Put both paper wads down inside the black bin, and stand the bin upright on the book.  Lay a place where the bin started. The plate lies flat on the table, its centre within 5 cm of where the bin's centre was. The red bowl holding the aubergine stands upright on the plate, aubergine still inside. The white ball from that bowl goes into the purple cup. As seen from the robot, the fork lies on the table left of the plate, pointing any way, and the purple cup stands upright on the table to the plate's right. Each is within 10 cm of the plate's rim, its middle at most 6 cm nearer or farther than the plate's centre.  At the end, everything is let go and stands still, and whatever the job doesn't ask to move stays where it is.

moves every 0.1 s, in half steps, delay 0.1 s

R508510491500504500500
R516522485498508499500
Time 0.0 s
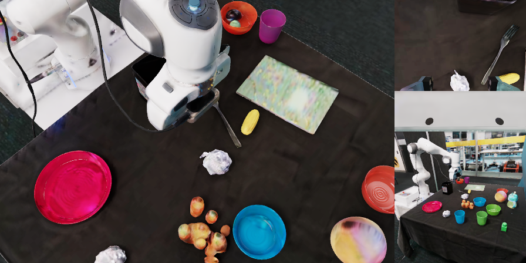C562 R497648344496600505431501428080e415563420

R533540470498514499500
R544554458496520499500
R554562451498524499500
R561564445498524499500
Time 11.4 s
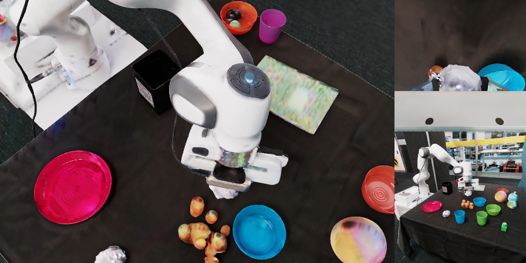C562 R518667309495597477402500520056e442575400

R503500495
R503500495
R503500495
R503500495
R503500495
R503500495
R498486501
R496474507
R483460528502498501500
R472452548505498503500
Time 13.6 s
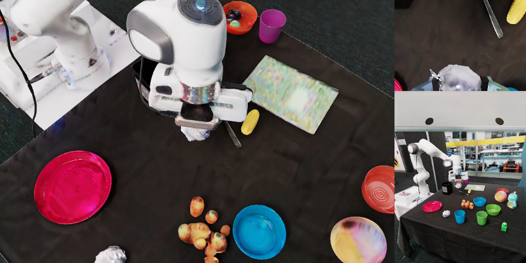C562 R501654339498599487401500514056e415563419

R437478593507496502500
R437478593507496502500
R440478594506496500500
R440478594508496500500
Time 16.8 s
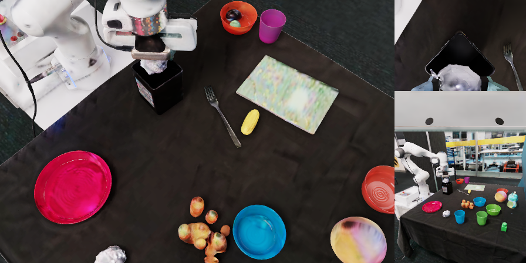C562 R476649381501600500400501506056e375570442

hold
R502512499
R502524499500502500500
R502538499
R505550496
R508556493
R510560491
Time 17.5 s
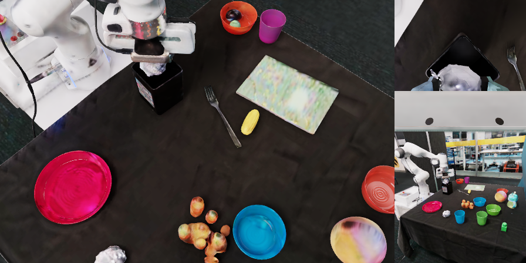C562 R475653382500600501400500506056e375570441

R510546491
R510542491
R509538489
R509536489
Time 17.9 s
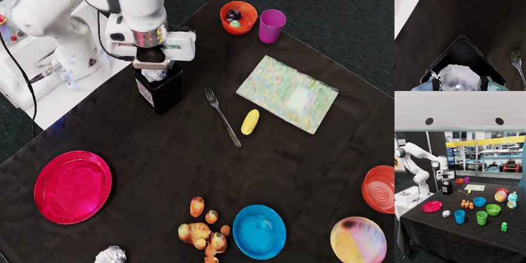C562 R475659382500600501400500506056e377569440

R509532489
R509530489
R509530489
R507530490
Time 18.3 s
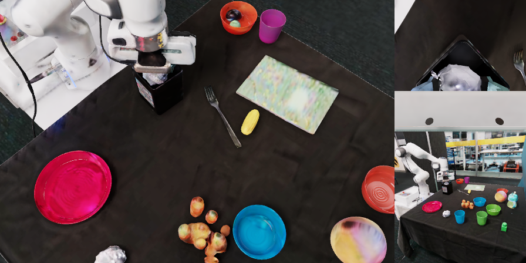C562 R475663382500600502400500506056e379568439

R507530488
R507524488
R507518488
R507514488
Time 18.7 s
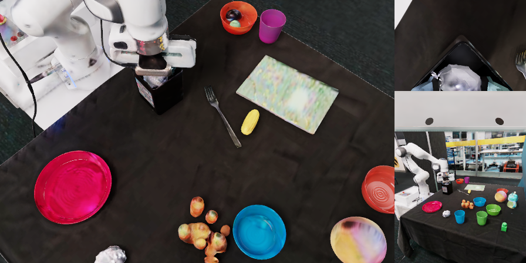C562 R475665382500600502400500506056e380568439

R507510488
R505510490
R502506491
R500504494499502502514
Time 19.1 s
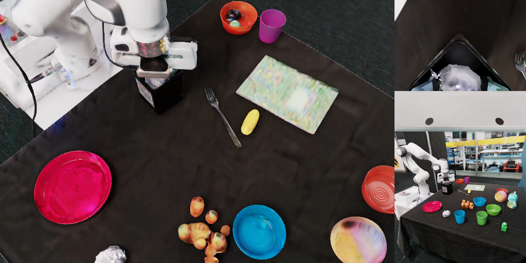C562 R476667381501600501400501507056e382567438

R499500496499502502508
hold
R501496498
R501496498
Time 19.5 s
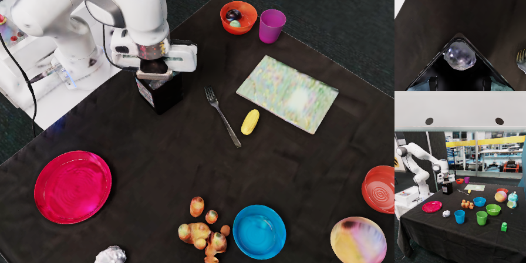C562 R476667381500600501400500508064e383567438

R501496498
R502496499
hold
hold
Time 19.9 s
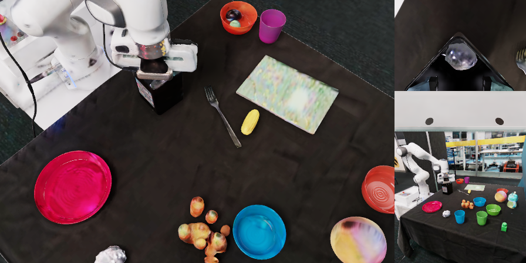C562 R476667381500600501400500508064e383567438

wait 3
R498486501
R498472501
R498456501
R496444501
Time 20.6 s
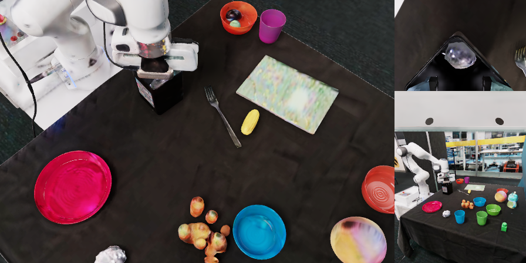C562 R476665380500600500400500508064e383567438

R493424496
R488410489
R484412467499500498516
R481420449499500498516
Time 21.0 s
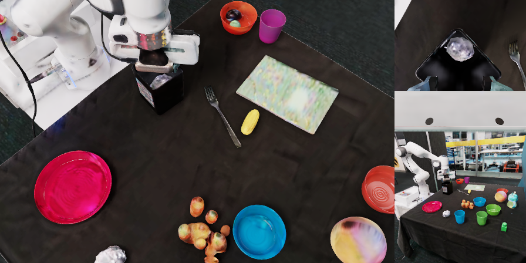C562 R476656378499600500400499509067e381568440

R476448432501498498509
R475472420
R474498412506498498500
R476514409
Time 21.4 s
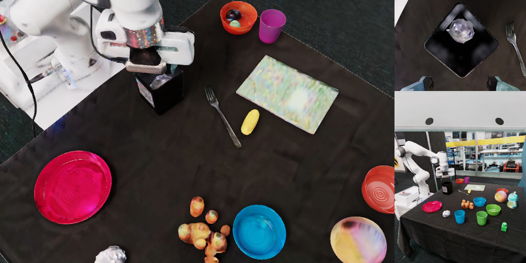C562 R474647369500600498401501511079e381568441

R481522407
R487526404504498499500
R488526401
R490526401
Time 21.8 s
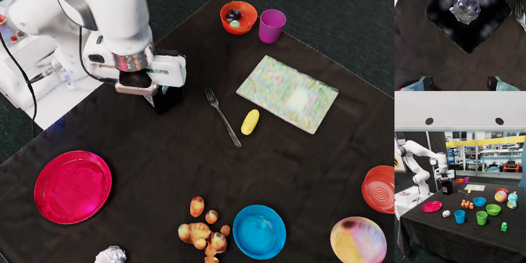C562 R470650356500600500401500513079e386566436

R488526400502498499500
R488524400
R488524400
R488524400499498498500
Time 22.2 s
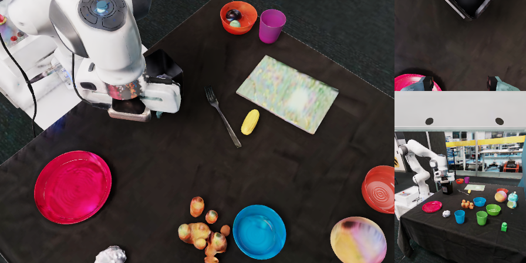C562 R467653343499600500401499514079e394563430

R488526400
R489526399
R490526401501498498500
R492524400
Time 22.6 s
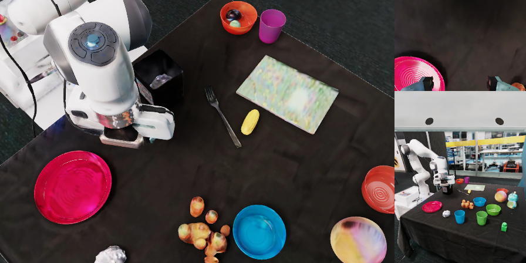C562 R464656329498600499401498515079e402563422

R492524400503500495500
R491524398503500495500
R491524396502500493500
R491524396502500493500
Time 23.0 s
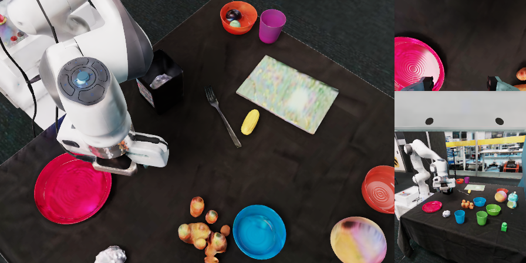C562 R461659316497600500401498517079e411564414

R491524396
R489524397
R488524395499500496500
R488524395
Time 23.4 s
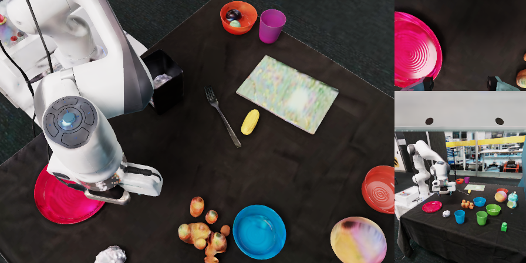C562 R459662302498600501402498518079e420566406

R488522393
R488522393501500496500
R488522395
R489522403
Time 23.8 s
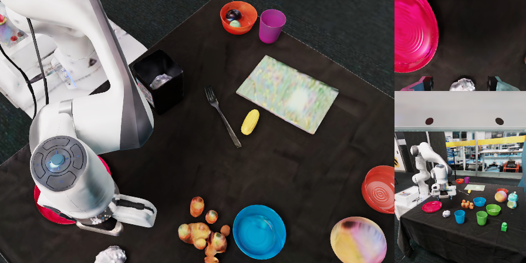C562 R456666289498600500402498520079e427571396

R493516425
R496514437
R500512448501498496500
R499510454
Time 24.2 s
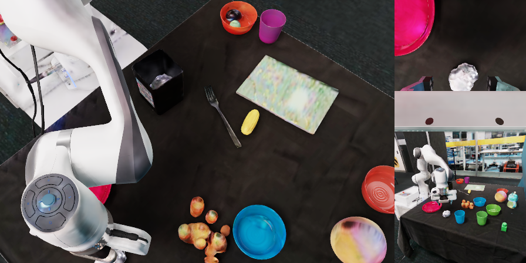C562 R454670278497600500402498521079e433577388

R501508460502498493500
R501506466502498493500
R502506472502498493500
R502506479502498493500
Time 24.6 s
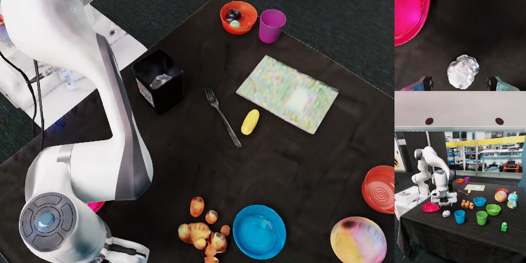C562 R453673273497600500402497521079e435581384

R503508482502498493500
R504508484502498493500
R504506486500498494500
R505500490500496494500
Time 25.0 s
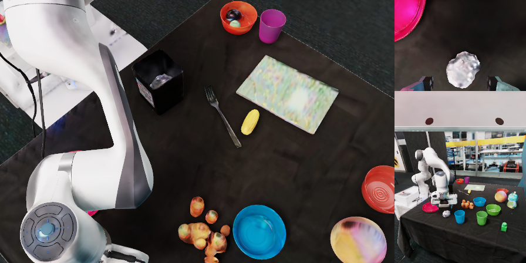C562 R453675271497600500403497522079e436583382

R506496492500496494500
R506492492500496492500
R504490493500496492500
R505490494500498492500
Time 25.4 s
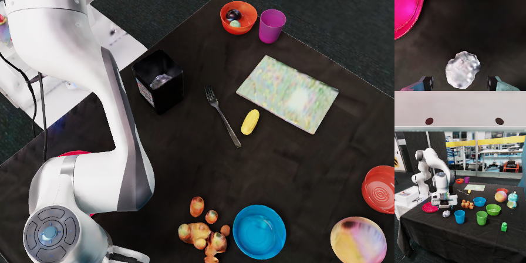C562 R453676270496600500403496522079e436583381

R503490495500498492500
R503492495500498494500
R501494498
hold
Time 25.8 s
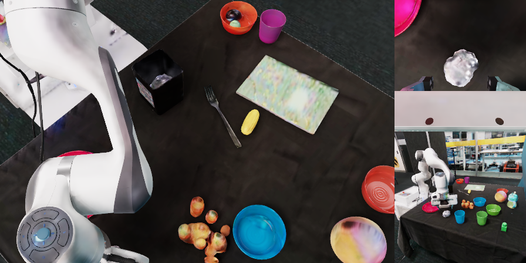C562 R453675270499600500402499521079e436583381

hold
hold
hold
R501514502
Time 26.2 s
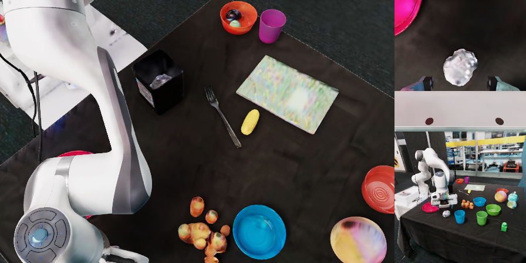C562 R453675270500600500402500521079e436584381

R501530502
R499546502
R498556501
R498556499
R497550497
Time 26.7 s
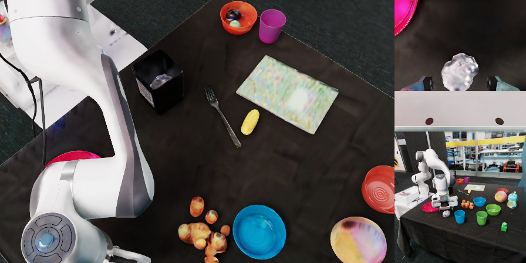C562 R454680270500600502402500521079e437585379

R498540499
R496532499
R496520499494500500495
R496512499494500500495
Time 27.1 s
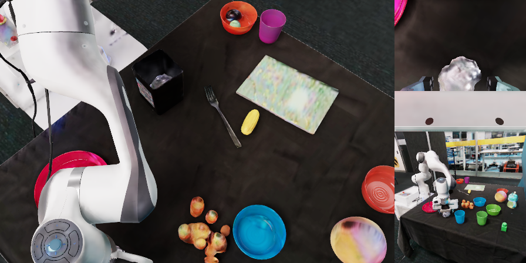C562 R454686270500600503402499521078e438587377

R496508501496500499492
R496506501496500499492
R496506501496500499492
R497504503496500499492
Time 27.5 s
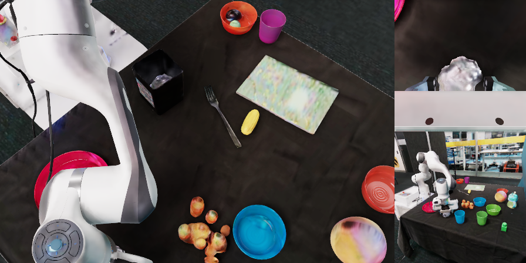C562 R454687270500600502402499521068e438588377

R499502504498500499492
R499500504498500501492
R501496504500500500492
R501494504500500500492
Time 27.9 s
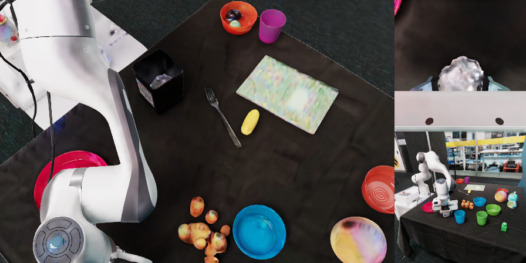C562 R453688269500600500402500521057e438588377

R501494504500500500492
R501494504500500500492
R501494504500500500495
R501496504500500500495
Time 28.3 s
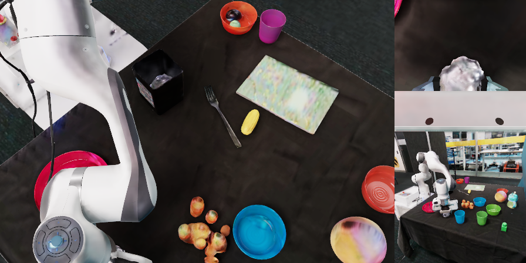C562 R453687270500600500402500521054e438588377

R501486502500500500506
R501474502
R500450500
R499432502
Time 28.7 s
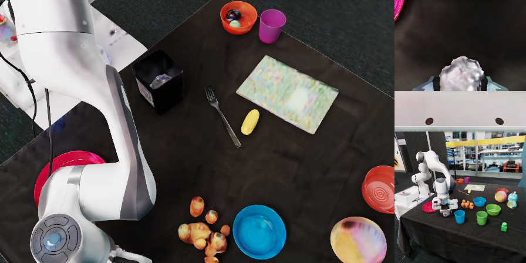C562 R454685270501600500402501521054e437586378

R495418506
R493410504504500505500
R492422502504502507500
R494436500504502507500
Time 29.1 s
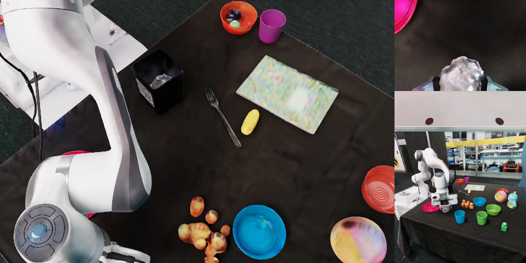C562 R454674270503600499402503519054e435583382

R493464498504504507500
R493482496503504510500
R493496496503504510500
R494498495503504510500
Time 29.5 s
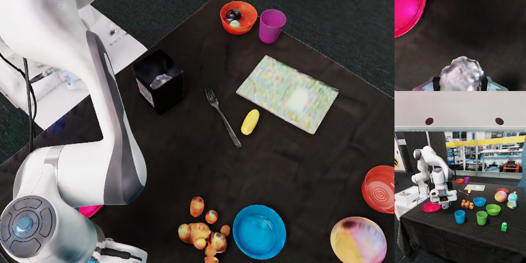C562 R454668271504600499402504519054e433580384

R494498495503504510500
R494498495503504510500
R496498493502504508500
R498500492502502506500
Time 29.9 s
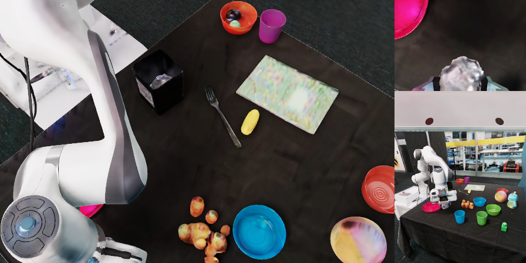C562 R454668271502600500402502520054e433580384

R499502490
R500506492
R500508494
R501506496
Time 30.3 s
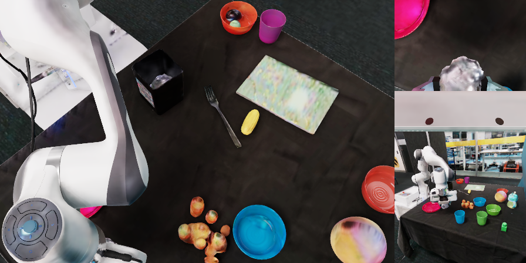C562 R453668270500600500402500521054e434581383

hold
hold
hold
hold
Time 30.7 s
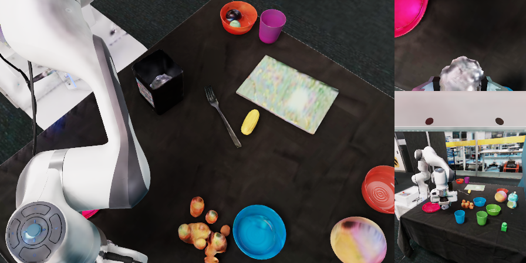C562 R453668270499600500402499520054e434581383

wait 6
R500484508
R502470514
R507458538
R511450559
R516454583500498500500
R517464601
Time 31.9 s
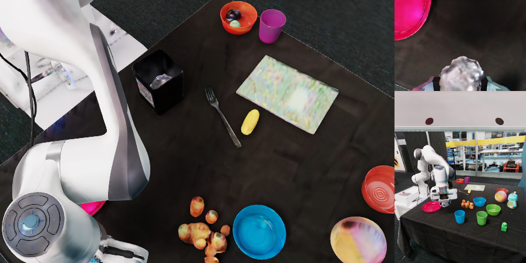C562 R455664272499600500402499520054e433579386

R514474613
R513480615499498498500
R511484616
R511486611496496495500
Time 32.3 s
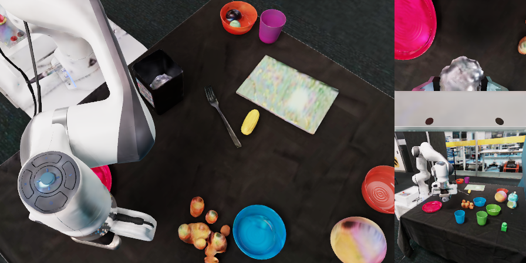C562 R458659285498600502402497519054e428572395

R513488611496496495500
R515488610494496495500
R517486610494496495500
R519486609494496495500
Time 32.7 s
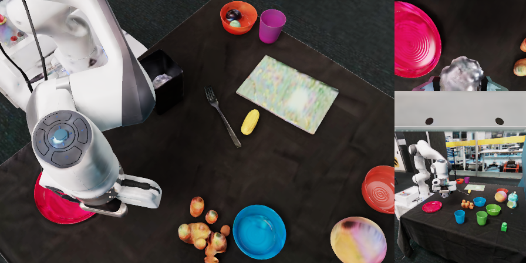C562 R460657299497600503402497518054e421567404

R521486608494496493500
R521486608494496493500
R519486609492496494500
R519486609492496494500
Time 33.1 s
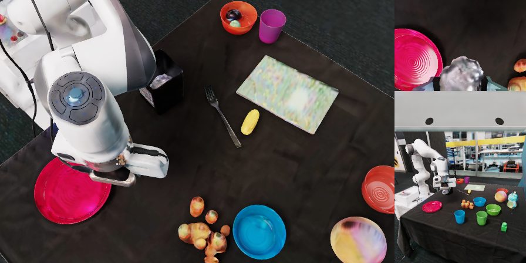C562 R462655313498600504401497517054e413564412

R519484607492496494500
R519484607492496494500
R518486605494496495500
R519486607494496495500
